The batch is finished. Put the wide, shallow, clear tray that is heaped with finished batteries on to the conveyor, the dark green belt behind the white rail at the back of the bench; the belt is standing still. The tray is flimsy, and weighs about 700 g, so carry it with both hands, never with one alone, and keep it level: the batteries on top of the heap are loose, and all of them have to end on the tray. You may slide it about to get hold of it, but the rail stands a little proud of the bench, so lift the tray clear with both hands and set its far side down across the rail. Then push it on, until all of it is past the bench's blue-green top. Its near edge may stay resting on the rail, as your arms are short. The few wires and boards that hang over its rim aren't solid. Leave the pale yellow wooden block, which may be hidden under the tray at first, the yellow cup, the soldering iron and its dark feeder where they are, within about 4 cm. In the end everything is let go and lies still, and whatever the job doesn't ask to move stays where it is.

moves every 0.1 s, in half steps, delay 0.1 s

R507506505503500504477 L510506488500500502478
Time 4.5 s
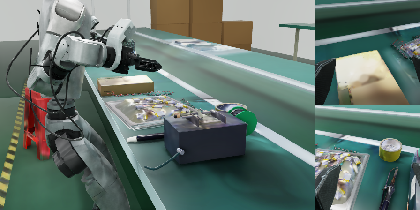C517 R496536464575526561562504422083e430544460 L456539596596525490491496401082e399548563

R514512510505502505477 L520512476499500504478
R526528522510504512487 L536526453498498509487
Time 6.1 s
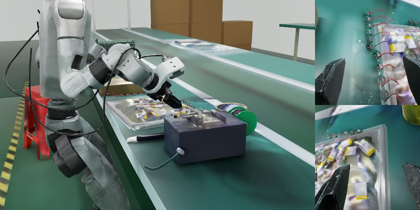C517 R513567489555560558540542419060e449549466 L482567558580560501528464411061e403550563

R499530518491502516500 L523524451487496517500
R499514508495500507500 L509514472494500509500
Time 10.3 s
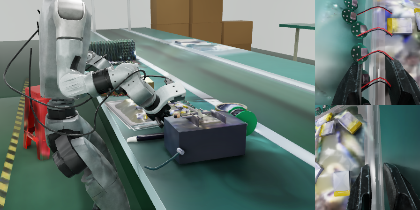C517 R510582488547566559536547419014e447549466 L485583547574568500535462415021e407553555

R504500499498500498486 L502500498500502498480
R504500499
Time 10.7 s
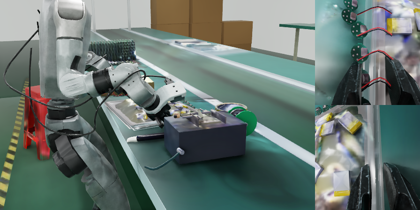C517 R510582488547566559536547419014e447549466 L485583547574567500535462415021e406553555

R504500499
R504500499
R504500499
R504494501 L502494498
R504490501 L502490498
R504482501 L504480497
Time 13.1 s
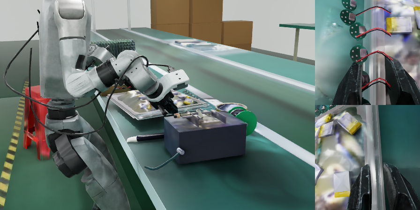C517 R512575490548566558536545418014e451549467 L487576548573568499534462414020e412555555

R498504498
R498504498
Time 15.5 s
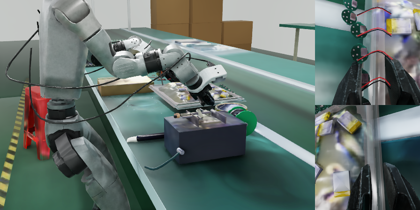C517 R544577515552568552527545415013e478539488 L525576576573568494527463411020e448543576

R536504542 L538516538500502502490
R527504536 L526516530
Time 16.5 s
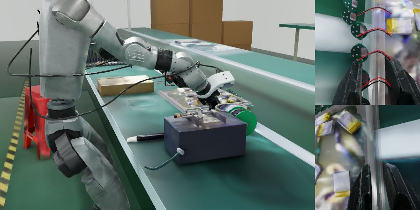C517 R550582519553567552526545415013e485532490 L531582580574567493526462411020e454538576

R501496516 L498502509
R499496516 L498500509
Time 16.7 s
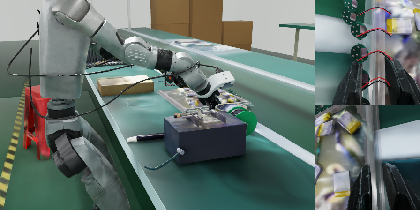C517 R550582519553567552526545415013e485531490 L531582580574567493526462411020e454538576

R499496516 L496502509
R499496516 L496500509
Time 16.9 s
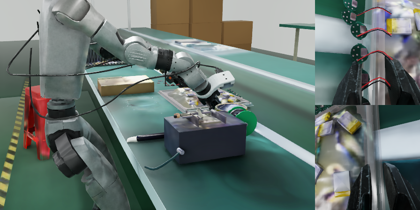C517 R550582519553567552526545415013e485531490 L531582580574567493526462411020e455538576

R499496516 L497500507
R499496516 L498500509
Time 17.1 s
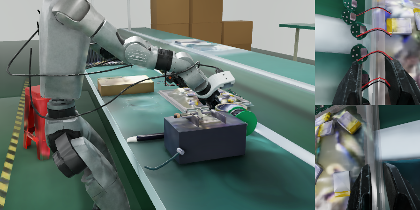C517 R550582519553567552526545415013e485531490 L531582580573568492525462411020e455538576

R499496516 L497500507
R499496516 L497500507
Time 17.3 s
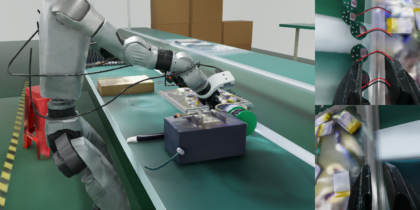C517 R550582519553567552526545415013e485531490 L531582580573568492525462411020e455538576

R499496516 L499500506
R499496516 L499500506
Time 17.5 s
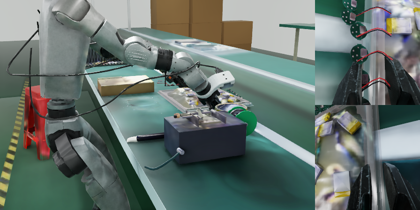C517 R550582519553567552526545415013e485531490 L531582580573568492526462411020e455538576

R499496516 L499500506
R499496516 L499500506
R499496516 L499500506
R499496516 L499500506
R499496516 L499500506
R499498508 L501504504
R498498502 L500506502
R498498502500496498517 L500506502500500500517
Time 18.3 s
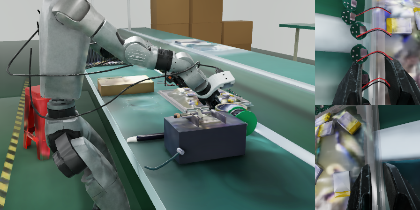C517 R550582520553567552526545415013e485532490 L531582580573568492525462411020e455538576

R499496504500496498517 L500504500500500502517
R500492502498498500514 L498498500500500502514
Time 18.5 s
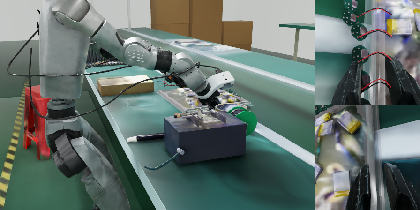C517 R550582520553566553527546416021e485532490 L531582581574567493526462411028e455538576

R502484498 L494496491
R497474496 L490486488
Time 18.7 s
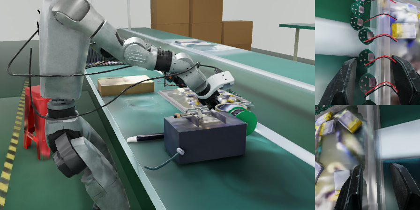C517 R549582519553567553526546415029e484533489 L531581583574567495527464411036e455537576

R494464499 L485480484496504503500
R478458502492488489500 L469478475503510504500
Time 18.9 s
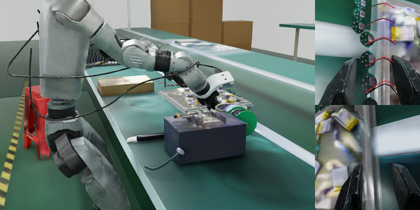C517 R548581518552567552525546415029e482535489 L530579584574567495527464411036e453538577

R464458503487480482500 L457478467511514504500
R450458503481472477471 L445478457519518503465
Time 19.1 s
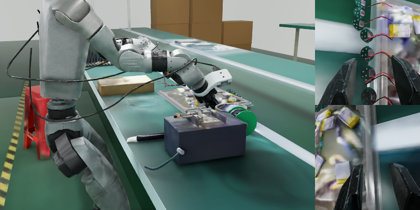C517 R544579516552568552529544415029e479539489 L527577583573568496526468409036e450540578

R446456504477470474471 L443478454521518502465
R440464505475468472483 L440482450522520500478
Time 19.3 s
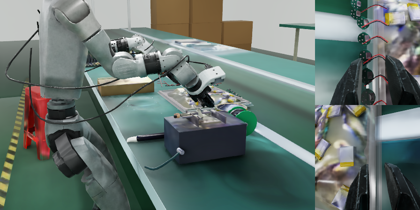C517 R541578515552568552535538415008e475542487 L523576581573569498523473407013e446542579

R437470510476466472500 L440488450525520502500
R436480508477466474500 L440500448525520502500
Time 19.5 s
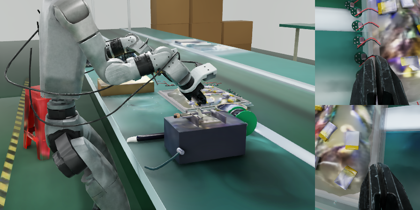C517 R534576514552568551547527416000e469546484 L517574578573569500518482403000e441544579

R438486505477468474500 L439508444525520503500
R436496506477468474500 L438518440525520503500
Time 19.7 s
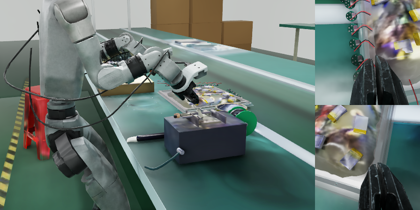C517 R528576513552569551556518419000e464548480 L512574574573568502513489401000e437546579

R436500506479468473500 L440522440525518503500
R444502506481470473500 L447528443523516504500
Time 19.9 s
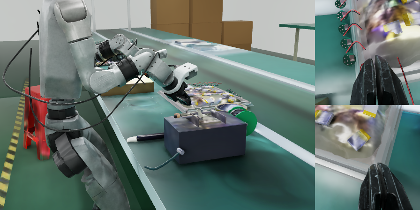C517 R521578512551569551563509423000e458550476 L507575569573568503508497400000e433548578

R452502507483474477500 L454530448521514502500
R467500508488480482500 L465528456515512503500
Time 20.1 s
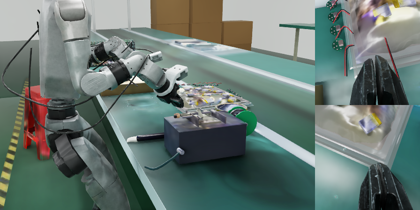C517 R518579512551569551568503427000e455550474 L504576567573568505505502400000e430549577

R479498506491486485500 L473522464511510502500
R493496505496492489500 L483516477505506503500e488512482
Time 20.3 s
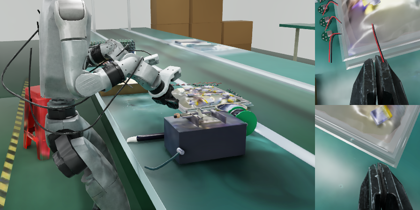C517 R514579512551569552573497432000e451550471 L502578563574567506501508400000e428550576

R499494504497496492500 L487514484e491510483
R503494504 L490514490
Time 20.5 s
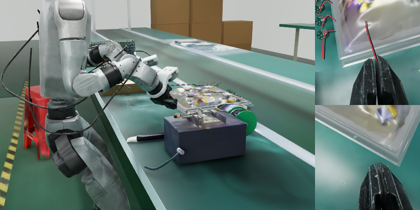C517 R513579513551568552574496433000e451550471 L501578562574567506500509400000e428550575

R502496502 L489514494
R504494501 L488514492
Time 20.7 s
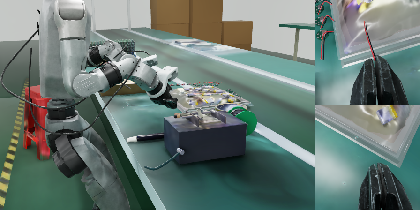C517 R513579513551568552574495433000e451550471 L501578563574567507501510400000e427550575

R504494501 L490514490497500505500
R502496500 L493510493
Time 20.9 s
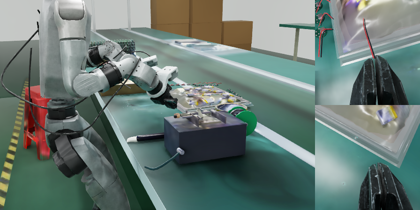C517 R514579513552568552574494433000e451550471 L500579562573568506500509400000e427551574

L495506495
L496504499
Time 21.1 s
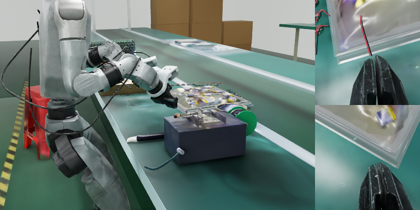C517 R514579513552568552574494433000e451550471 L500579562573568506500508400000e427551574

hold
hold
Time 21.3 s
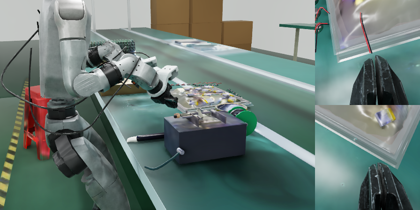C517 R514579513552568552574494433000e451550471 L500580562573568506500508400000e427551574

hold
R500510502 L502510500
R502520502 L502520500
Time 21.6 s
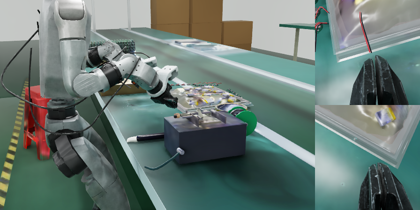C517 R514579513552568552574494433000e451550471 L500580562573568506500508400000e427551574

R502528502 L504526501
R502528500 L503526504
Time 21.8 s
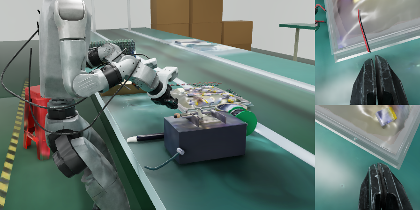C517 R514581513553568552574494433000e450551471 L500582561573568506500508400000e426551574

R504520501 L505518505
R504514501 L507514505
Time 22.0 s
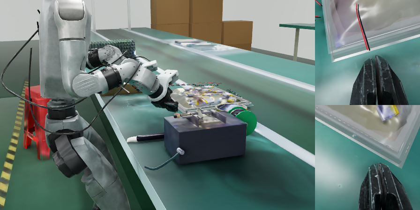C517 R514583513553568552574493433000e450551472 L500584561573568506501508400000e426551574

R507508503 L511508506
R511502504 L515502505
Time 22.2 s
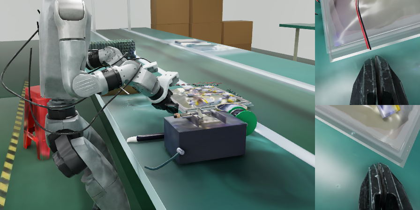C517 R515584513552568551574493433000e450551472 L501584562573568506501508400000e426551574

R515500505 L513502506
R517500505 L515502505
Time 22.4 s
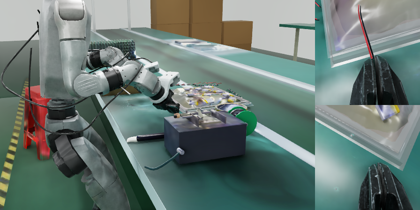C517 R516584514552568551574493433000e451551472 L502584562573568506501508400000e427551574

R521500504502502502500 L520500507
R523498506 L524498508
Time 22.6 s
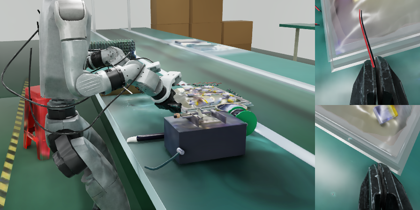C517 R518583514553568551574493433000e453551473 L504584563573568506500508400000e429551574

R528496507504506501500 L528496511500498500500
R530494509506508501500 L531494513499498496500
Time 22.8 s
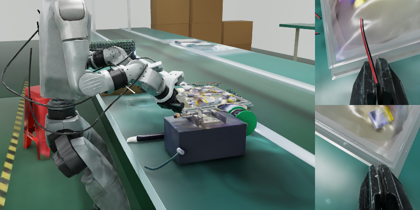C517 R520583515553567551574493433000e455550474 L506584563573568506500508400000e431550574

R532494508506512501500 L535494514499496494500
R538494509506512499500 L540490517499494492500
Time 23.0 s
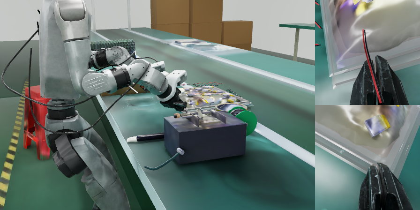C517 R522583516554567551572494431000e456550476 L508584563573568505500507400000e433550574

R543490510508512497500 L546488520499494492500
R543490510508512497500 L548484520498494490500
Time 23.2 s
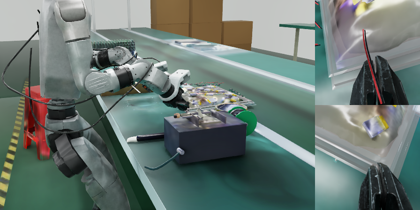C517 R524582516556566550570495429000e458550477 L510584564574568505501507400000e435550574

R543488512508512497500 L548482520498492490500
R543488512508512497500 L550480519498492488500
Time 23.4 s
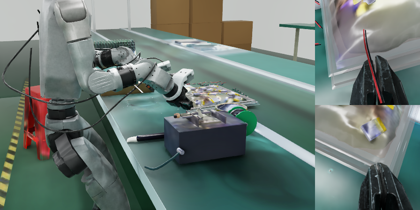C517 R528582517558565549567495426000e460550479 L514584565574567506502506400000e437549573

R543490514508512497500 L551482521498492488500
R545490514508512497500 L553482521498494488500
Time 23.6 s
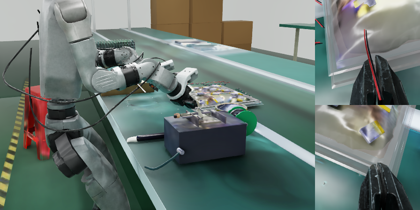C517 R531581518561564547565496424000e462549481 L517583566575565507504505400000e439549573

R546492516508512497500 L553484521498494488500
R546494516508512497500 L555486522498494490500
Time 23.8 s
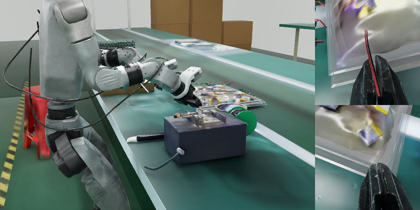C517 R535581519563563546562496421000e464549483 L521582567577564507506504400000e442548572

R546496516508512497500 L555488522500492488500
R546500516508512497500 L551494521498492490500
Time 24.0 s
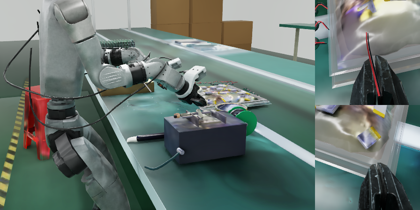C517 R538581519565562544559497419000e466548485 L525582568578562507507503400000e444547572

R500500500500500500500 L500500500500500500500
R500500500500500500500 L500500500500500500500
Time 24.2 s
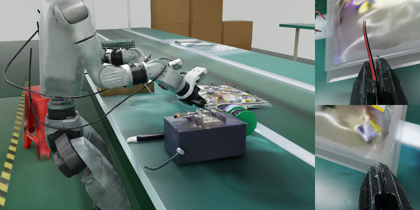C517 R540581520566561543557497418000e466548485 L526583568578562508508503400000e445547572

R483496497 L485496495
R504488511 L507488493
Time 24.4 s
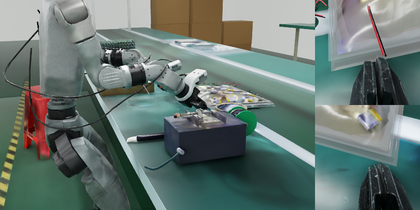C517 R538582518566562543556497417000e465548485 L524584568577563508507504400000e444548572

R502492510 L508490497
R504492509 L508490497
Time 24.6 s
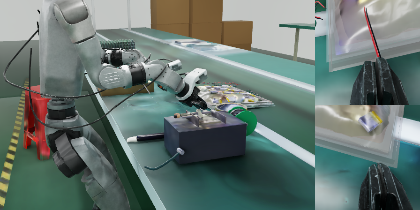C517 R538582518566562543556497418000e466548485 L524584568577563508507504400000e444548572

R504492509 L508492497
R503492508 L508490497
R501496506 L506494499
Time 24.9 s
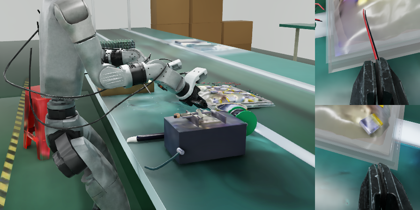C517 R539581519566562543557497418000e466548485 L524583568578562508507503400000e444548572

R501498504 L502496500
hold
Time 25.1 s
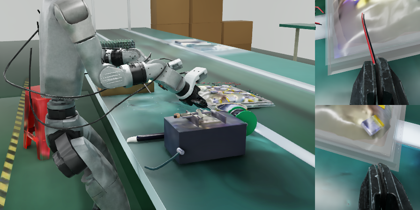C517 R539581519566561544557497418000e466548485 L525583568578562507507503400000e445547572

hold
hold
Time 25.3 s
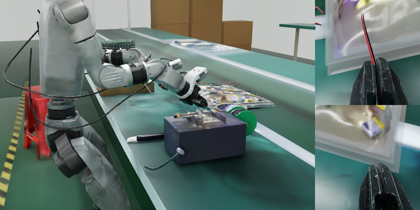C517 R539581520566561544557497418000e466548485 L525583568578562507507503400000e445547572

hold
L498496500
R498502500 L496494501
R502500500 L498494502
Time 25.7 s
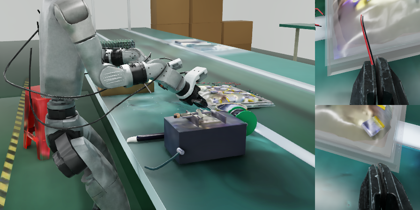C517 R539581520566561544557497418000e466548485 L525582567578562507506503400000e445547572

R504500501 L501500504
R511500502502504500500 L509500506500498500500
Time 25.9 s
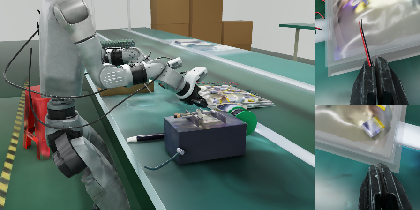C517 R539581520566561544558497418000e466547486 L525581567578562507506503400000e445547572

R517498503504506497500 L516496509500496498500
R521496506504506497500 L524496510499496496500
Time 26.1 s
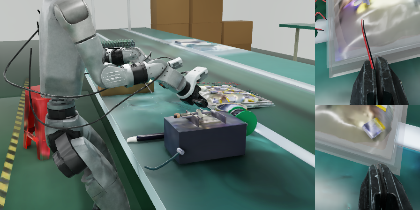C517 R540581520566561544557497418000e467547486 L526581568579561507507503400000e446547572

R525496505504508497500 L527496511499496494500
R528496507506508499500 L531496515501496494500
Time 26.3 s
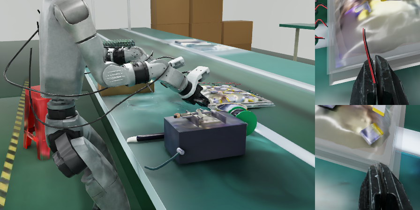C517 R542580521568560543556496417000e469546487 L528580568579561507508502400000e447546571

R530498507506510499500 L535496516501494494500
R532500508506510499500 L537498515501494494500
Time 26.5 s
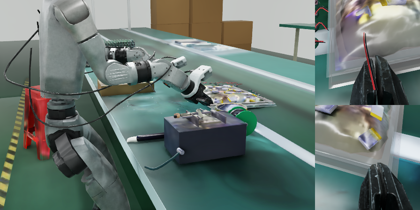C517 R545580522569559542554497416000e471545488 L531580569580559508509501400000e450545571

R532504508506510499500 L535502516501494494500
R530508509506510499500 L534506516501496494500
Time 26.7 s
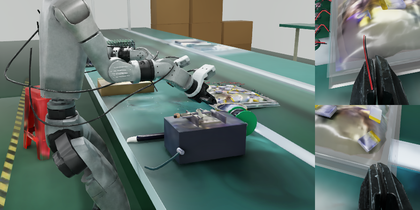C517 R548579523571557541552497415000e473543490 L535579570582557509511501401000e451544570

R526512509506508499500 L531512515501496496500
R500500500500500500500 L500500500500500500500
